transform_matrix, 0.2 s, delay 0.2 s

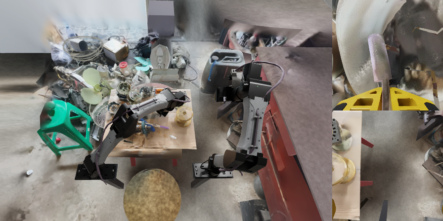R 273 -350 322, 48 1 -88, 1 -100 -1, 94. L 357 -2 73, 42 39 -82, -41 -73 -55, 4. Camera -184 -35 988, 50 -3 -87, -1 -100 2
right matrix: 0.875 0.012 0.483 0.273 0.006 -1.000 0.014 -0.350 0.483 -0.010 -0.875 0.322; gripper: 0.094
left matrix: 0.811 -0.407 0.420 0.357 -0.566 -0.726 0.391 -0.002 0.146 -0.555 -0.819 0.073; gripper: 0.004

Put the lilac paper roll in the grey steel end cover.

right matrix: 0.875 0.011 0.485 0.273 0.005 -1.000 0.014 -0.350 0.485 -0.010 -0.875 0.322
left matrix: 0.791 -0.375 0.484 0.350 -0.559 -0.765 0.320 -0.004 0.250 -0.524 -0.814 0.139; gripper: 0.000
